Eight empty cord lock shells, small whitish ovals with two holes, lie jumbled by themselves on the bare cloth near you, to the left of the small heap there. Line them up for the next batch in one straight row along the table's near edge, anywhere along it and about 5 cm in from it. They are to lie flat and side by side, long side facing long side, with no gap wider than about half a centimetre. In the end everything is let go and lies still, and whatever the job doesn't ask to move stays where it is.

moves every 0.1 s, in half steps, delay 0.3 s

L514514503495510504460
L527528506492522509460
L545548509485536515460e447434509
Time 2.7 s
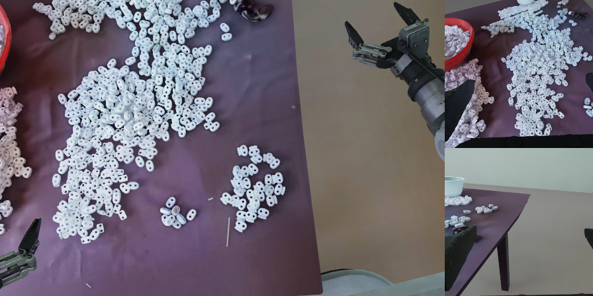C574 R566701377460523589591499541101e625700224 L425670278511559580599500486100e464642143

L554562510481544517460e432424519
L560570508479548518469
L560570508480546519481
L560566511480548519493
L563566510480548519500
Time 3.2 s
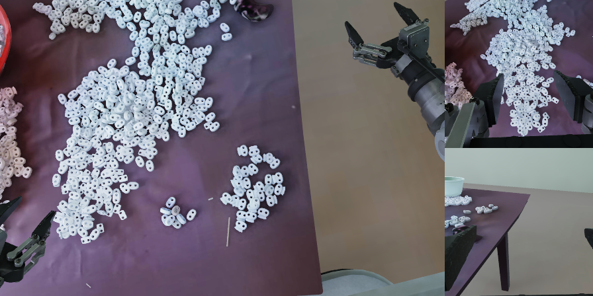C574 R566701377460523589591499541101e625700224 L434680280524568569591509460042e453632147

L560564511480548519500
L564564508480548519500
L566564509480550519500
L567564508480550519500
L564564508480548519500
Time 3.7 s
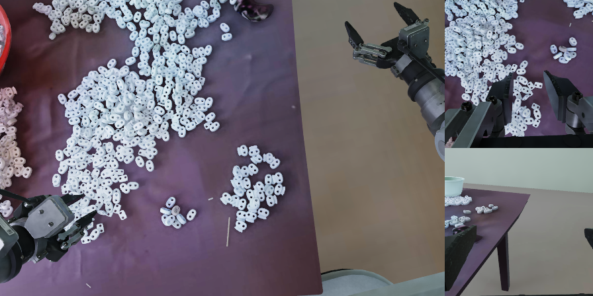C574 R566701377460523589591499541101e625700224 L448696283533584543564513425030e435623162

L562564507480548519500
L561566506480548519500
L558566507480548519500
L552560506481542517500
L547552506484538516500
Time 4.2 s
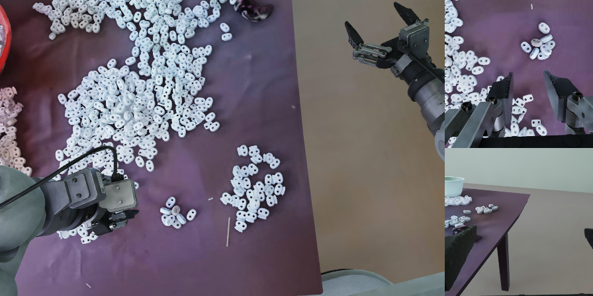C574 R566701377460523589591499541101e625700224 L463712286530594515524507403030e419618191

L532540504489528512500
L524528502491520509500
L507516499494508506500
L503506499
L499502497
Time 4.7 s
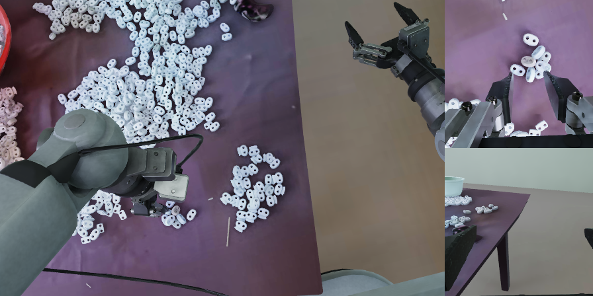C574 R566701377460523589591499541101e625700224 L474724288518598494491496400030e414617222

hold
hold
L510510494500502504500
L519518490499502511500
L539528483498504515500
L547536481498506520500
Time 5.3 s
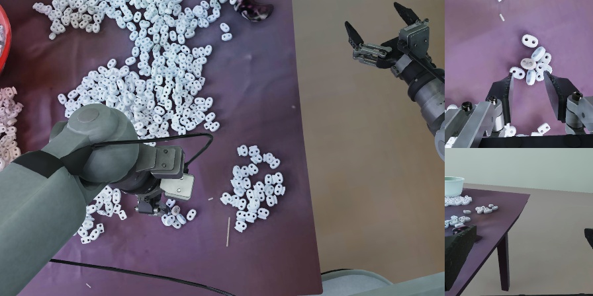C574 R566701377460523589591499541101e625700224 L475726289515599493490494401030e414617228

L545532477497506517500
L536522481498506512500e517496567
L519522490499502506500e512490544
L506524497
L496522500
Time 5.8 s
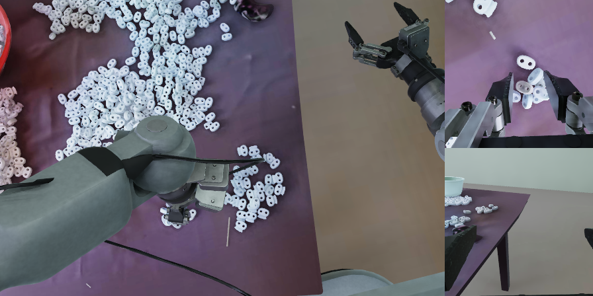C574 R566701377460523589591499541101e625700224 L483733285501600491489491401030e417619241

L497520498
L500514500
L501512498e506486515
L502506501e505480516
L496502503
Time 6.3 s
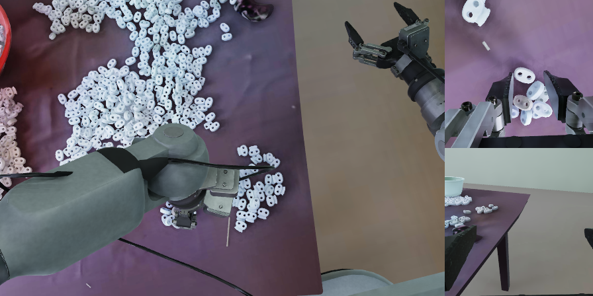C574 R566701377460523589591499541101e625700224 L484738284499600491488491401030e419619247

L497498505502500501478
L500498504503500499478
L500498504503500499486
L501498503500500500488e503488506
L501498503500502500488e504488509
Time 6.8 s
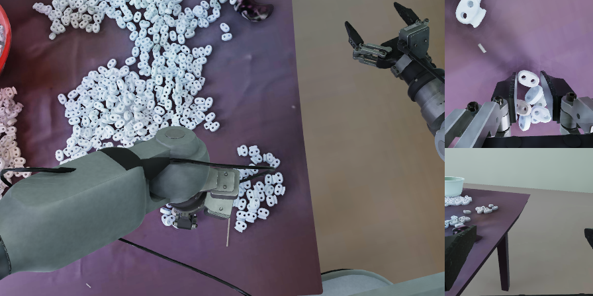C574 R566701377460523589591499541101e625700224 L484739283499600491488491401022e419617249

L498498503502502501488
hold
hold
hold
hold
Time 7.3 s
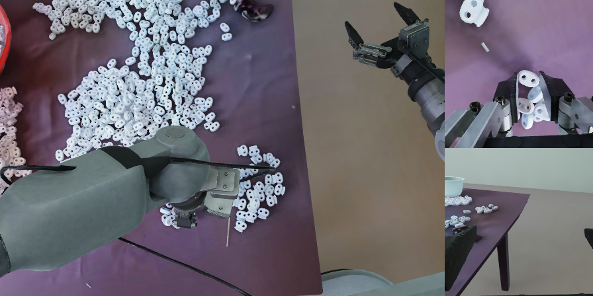C574 R566701377460523589591499541101e625700224 L484739284498600491487491401021e419616250

hold
hold
L502482501
L501464503
L500468496503484499490
L500480491505468498490
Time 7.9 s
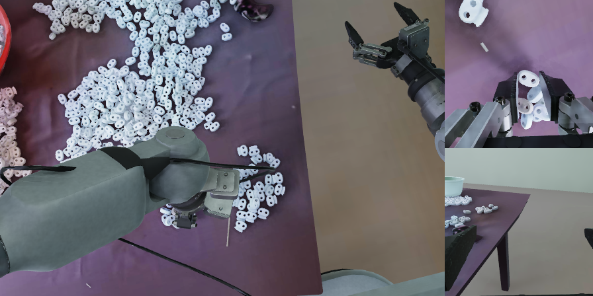C574 R566701377460523589591499541101e625700224 L484739284498600491488491401021e420614250

L493484468504458500490e533372528
L482478458505452503490
L486484439504452500490
L493492430504456500490e496462459
L499504417503464499490e489488455
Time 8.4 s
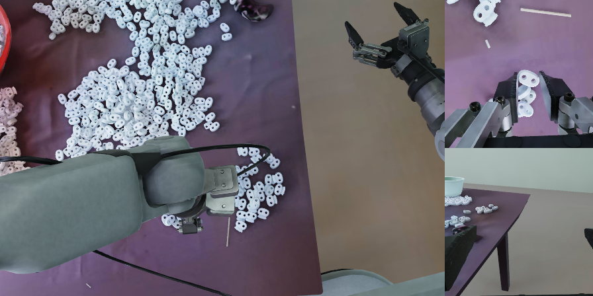C574 R566701377460523589591499541101e625700224 L486733281503600495513495401021e422599251

L502512410503470499490
L507522419499478497490
L507528430499486497490e492516489
L503520463499494497490e501500510
L502508476
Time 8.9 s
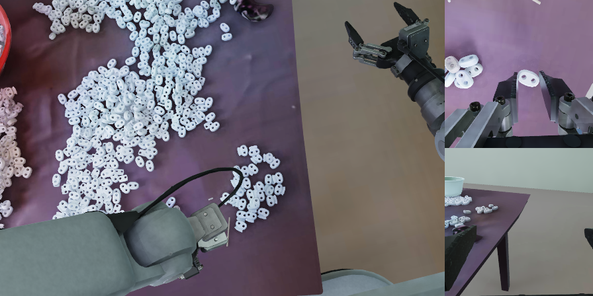C574 R566701377460523589591499541101e625700224 L484733264503600501546499411021e420593241

hold
hold
hold
L500512500502498501507
L499522497
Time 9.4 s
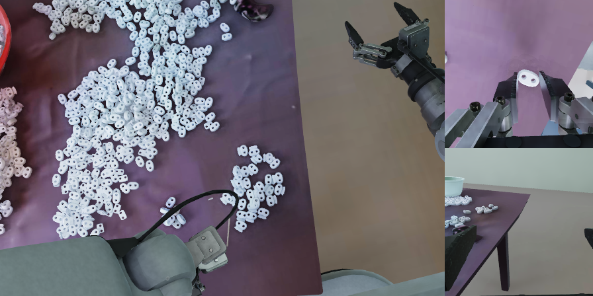C574 R566701377460523589591499541101e625700224 L485736257504600500550498413021e419594240

L501520494e516496546
L501512498e523480557
L495508497
L497506498
L499504497500498500515e525480541
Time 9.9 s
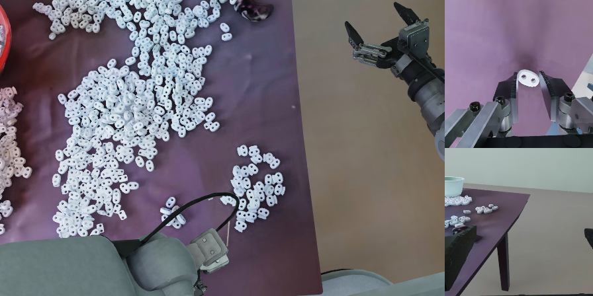C574 R566701377460523589591499541101e625700224 L485739257504600501551499414021e421595244

L498502499500498500515e531472554
L492500498499502502511
L496500500
hold
hold
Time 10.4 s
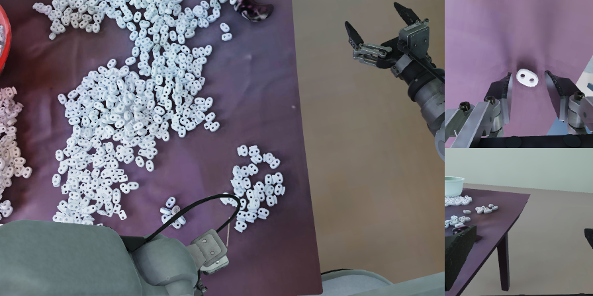C574 R566701377460523589591499541101e625700224 L485740256504600501551499414033e426591254

hold
hold
hold
hold
hold
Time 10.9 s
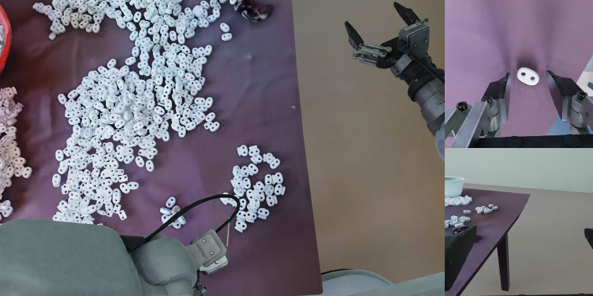C574 R566701377460523589591499541101e625700224 L485740256504600501550499414035e426590254

L500484500
L500470500
L497468514499518497494e538436522
L492474530497538496494e557426541
L473478556501562498500
L471480573501574494500
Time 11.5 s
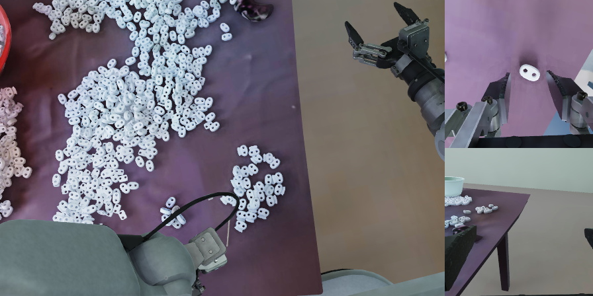C574 R566701377460523589591499541101e625700224 L485736257505600501549498413034e428586254

L465488579501578494500
L463496582503578495500
L465500579502578497500e533494532
L469500579502580497500e522506531
L474502579501578494500
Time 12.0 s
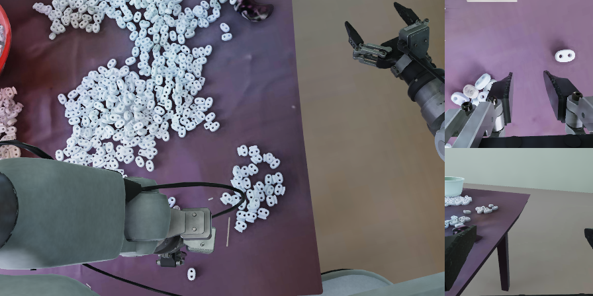C574 R566701377460523589591499541101e625700224 L480731271511599495490497401029e443571264

L474502579499578493500
L477504565500562496500
L482504552502544497500e500518516
L494502524499522497500e491514504
L500502509
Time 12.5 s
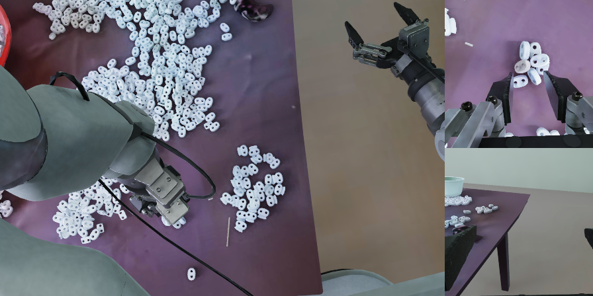C574 R566701377460523589591499541101e625700224 L474731289511599488427500432029e450571273

hold
L502502497
hold
hold
hold
